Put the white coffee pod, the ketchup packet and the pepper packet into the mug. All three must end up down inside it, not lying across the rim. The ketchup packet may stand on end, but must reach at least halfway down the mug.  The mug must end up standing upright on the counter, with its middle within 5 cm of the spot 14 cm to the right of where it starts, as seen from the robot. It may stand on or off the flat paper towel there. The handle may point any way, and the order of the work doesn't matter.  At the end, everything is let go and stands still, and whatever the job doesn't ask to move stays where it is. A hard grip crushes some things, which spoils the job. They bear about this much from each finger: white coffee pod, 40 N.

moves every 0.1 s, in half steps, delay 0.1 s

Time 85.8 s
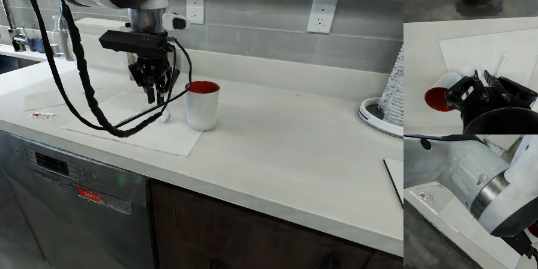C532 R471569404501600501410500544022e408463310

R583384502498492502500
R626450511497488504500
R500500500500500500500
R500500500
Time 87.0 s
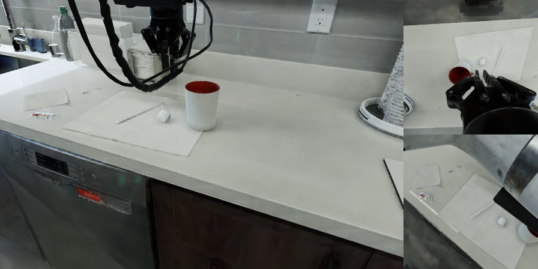C532 R481551405502600502410501544019e409462309

R491494493
R497500495
R502504498
R504504501
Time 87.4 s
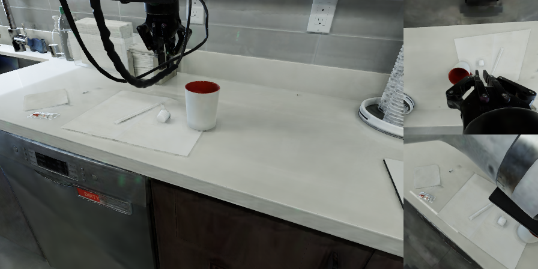C532 R479549403502600502410501544019e407461307

R504504503
R503502505
R501502506
R501502506
R491524507509496497500
R481546507517494493500
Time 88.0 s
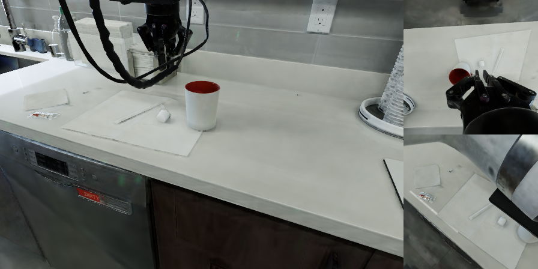C532 R479550403502600502410501544019e407460307

R461580506530492488528
R442602497539488486528
R435598488539486486525
R435582478534486487516
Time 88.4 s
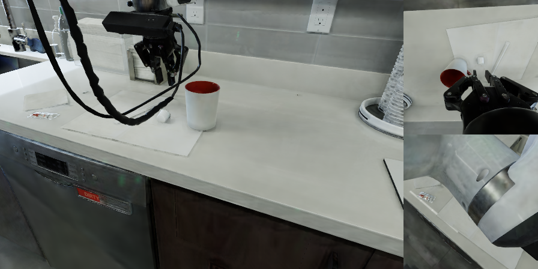C532 R477562408509598517410501543036e405459306

R451544476522490491507
R469512477511492494500
R486488486505494497500
R493478493504494499500
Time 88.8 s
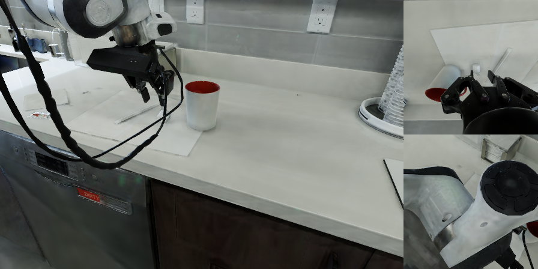C532 R470573405513595527409500541048e403457303

R495480495502494498500
R494486497502494500500
R496490497502494500500
R496496497
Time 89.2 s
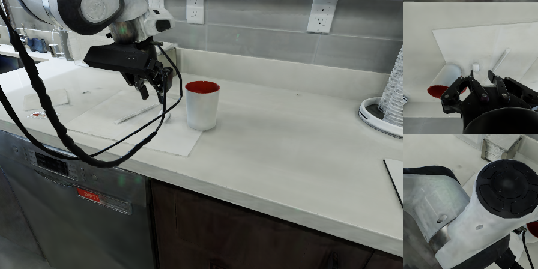C532 R470571405513595528408501539048e402456302

hold
hold
hold
hold
